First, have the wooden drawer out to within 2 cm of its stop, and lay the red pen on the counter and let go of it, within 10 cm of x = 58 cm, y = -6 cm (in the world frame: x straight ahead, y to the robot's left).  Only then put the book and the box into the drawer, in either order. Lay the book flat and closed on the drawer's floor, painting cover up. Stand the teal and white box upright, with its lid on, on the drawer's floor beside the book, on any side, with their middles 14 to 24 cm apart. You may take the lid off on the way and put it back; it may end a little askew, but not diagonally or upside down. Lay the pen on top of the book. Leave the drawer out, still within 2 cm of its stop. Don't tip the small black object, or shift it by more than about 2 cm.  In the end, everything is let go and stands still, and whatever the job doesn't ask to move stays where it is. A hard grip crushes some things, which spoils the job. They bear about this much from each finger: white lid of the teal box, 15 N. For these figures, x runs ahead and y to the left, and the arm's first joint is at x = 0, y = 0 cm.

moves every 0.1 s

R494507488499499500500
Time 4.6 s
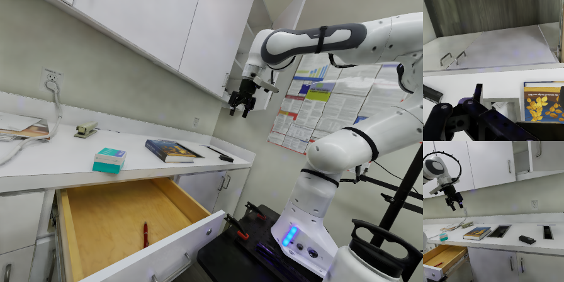C507 R527486420503597522423516439088e626423339

R488513477498498500500
R478525456496497500500
R470534441495497501500
R464540431495497501500
R462543427494496501500
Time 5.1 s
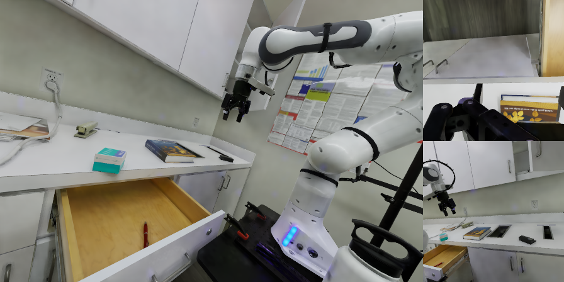C507 R518496402503598518426514434088e625422340

R462544426494496502500
R462545426493497502500
R462545426493497501500
R461545426493497501500
R460544426493497501500
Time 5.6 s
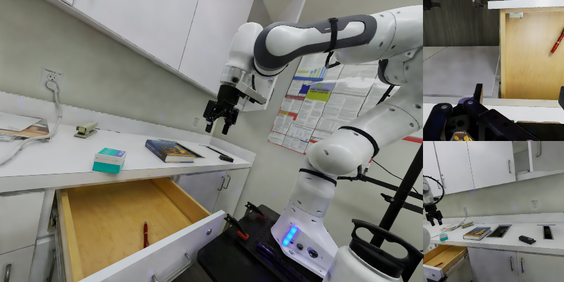C507 R506510377501599512431509429088e621420343

R459545425492497501500
R460543426492497500500
R459541426491497500500
R462534435492498500500
R466528444492498499500
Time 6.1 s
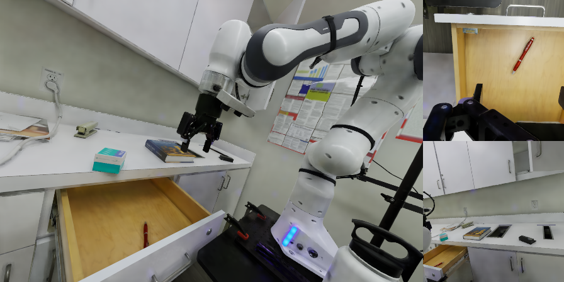C507 R493528349499600504436503424088e605416350

R476517464494500499500
R483508480496500500500
R488501491
R492497496
R494496498
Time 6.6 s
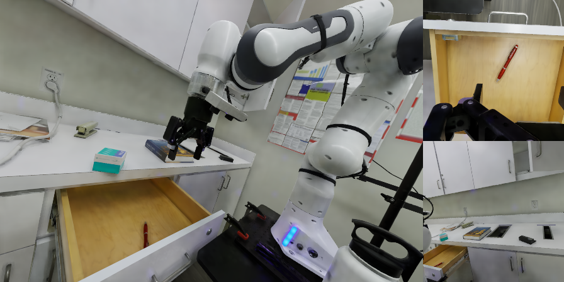C507 R489532342500600499436500423088e597415353

R495496498
R496497499
R498499499
hold
hold
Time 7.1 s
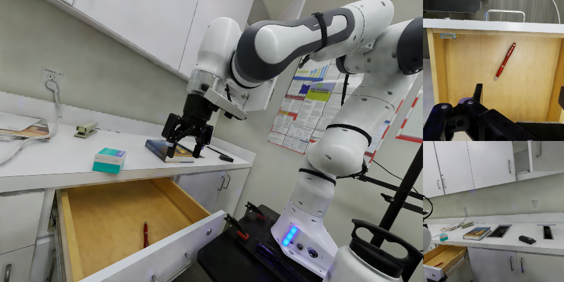C507 R488531342499600499436499423088e597415353

hold
hold
hold
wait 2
R500513500500500500495
R500527500500500500495
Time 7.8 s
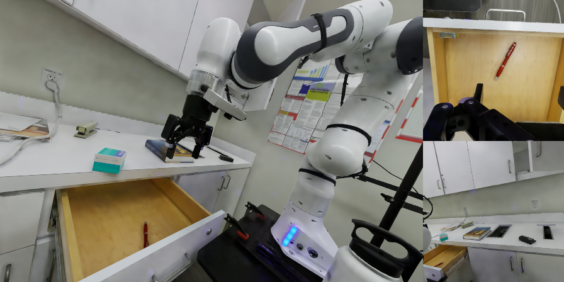C507 R487532342499600500436499423085e595416354

R501551499500500499488
R504570500500501499492
R505585500499501499484
R505592500498501499491
R505594499498501498484
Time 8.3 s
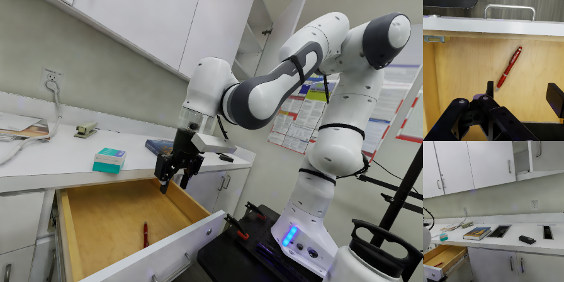C507 R488556341498600502436501423064e579418362

R504593498497501498492
R504585497497501498492
R504577495497501498500
R506558492
R507541490
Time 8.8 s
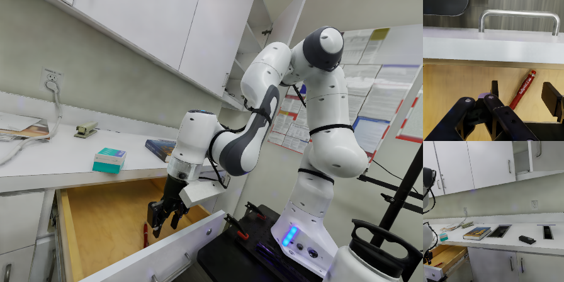C507 R491585340500600499436499423056e555430372

R509522489
R511508490
R512500491
R515497491
R519497490
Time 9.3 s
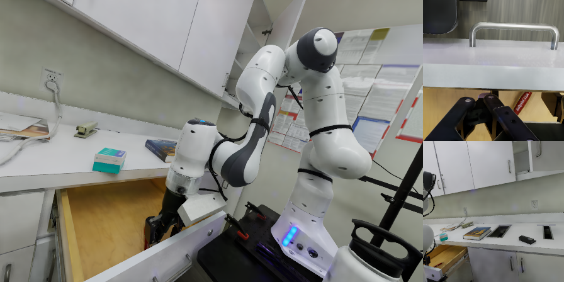C507 R493590335500600499435499424056e550433370

R523497489
R521496493
R518496497
R511493503
R505491508
R493485517501504500500
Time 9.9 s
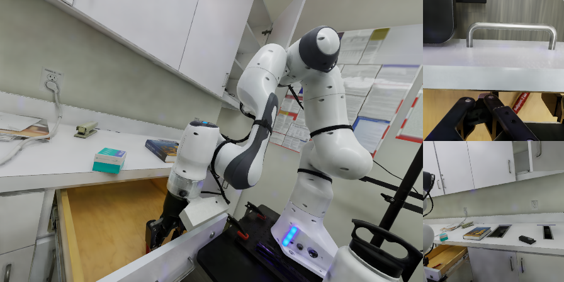C507 R494590333500600499435499424056e550433369

R480479527501509500500
R470473532501520500500
R467471534502529499500
R472473529502531498500
R479475522501530497500
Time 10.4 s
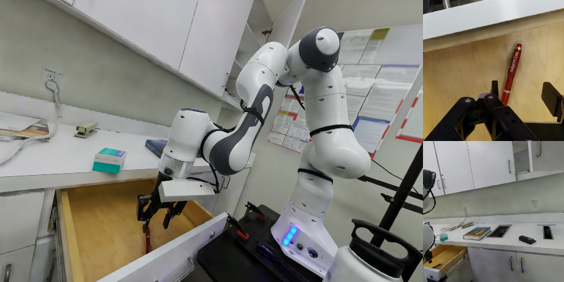C507 R482583341497600499417497445056e553431371

R490482515501521497500
R499487512501513497500
R505492510502507497500
R508493509502504497500
R508494509502503497500
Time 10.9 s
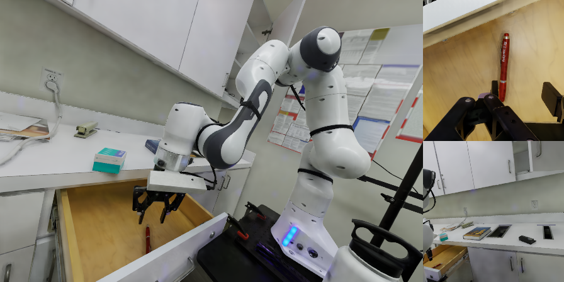C507 R479581342498600499410497456056e553431371

R508493509502502497500
R506493508501502498500
R504494506
R504497504
R504499502
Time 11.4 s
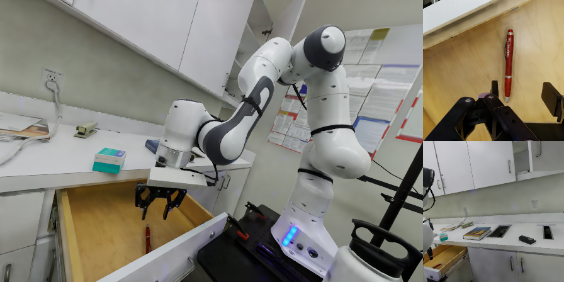C507 R480579344500600500409500459056e555429370

R504501501
R502502501
hold
hold
R498500499
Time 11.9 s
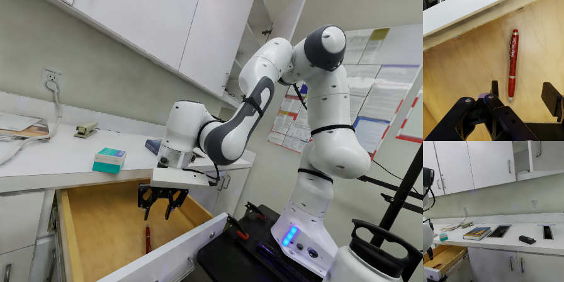C507 R481580345500600500409500458056e555429370

R498500498
R498500498
R498500498
R498500498
R498500498
R498500498
R498500498
R499500498
R499501499
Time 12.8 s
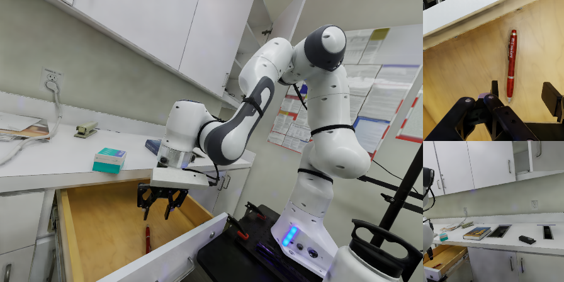C507 R481579345500600500410500457056e555429370

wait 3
R500514500
R500527500
R500544500
R500557499
R499556498
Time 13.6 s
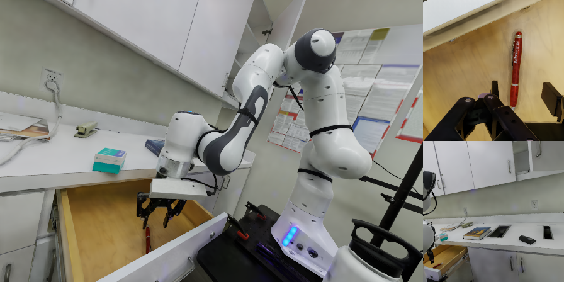C507 R482589345500600498410499457056e550433371

R496550497
R494539498
R493531499
R493521500503500500490
R494514501503500501490
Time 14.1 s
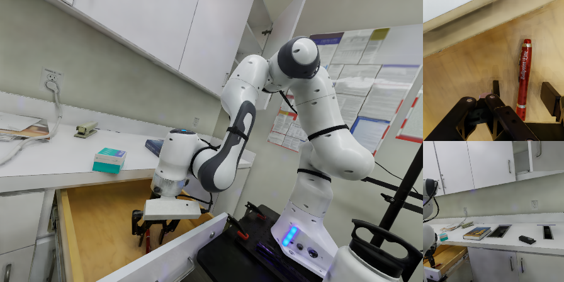C507 R482600344501600497409500457049e541441370

R494509501503500501483
R495507501503500501491
R496506501503500501460
R497506501503500501464
R498505501502500500467
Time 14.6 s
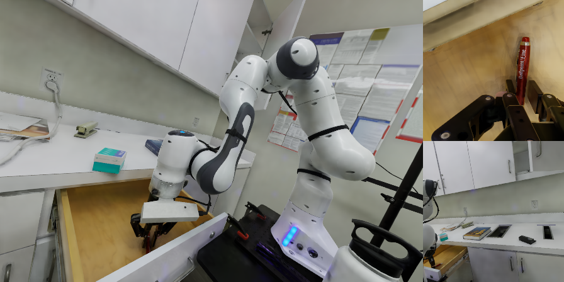C507 R481601344500600499410500457018e540442369

R499504500501500500477
R499503500500500500487
R500503501500500500488
R501503501500500499488
R501503501
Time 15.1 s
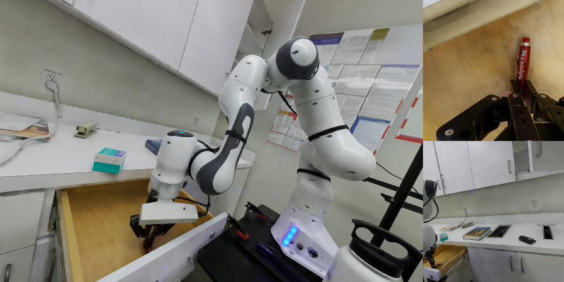C507 R481601344499600500410499457012e541442368

R501503501
R501503501
R502503501
R502489501
R502475501
R502449501
R504425502
R507405505
R513394508
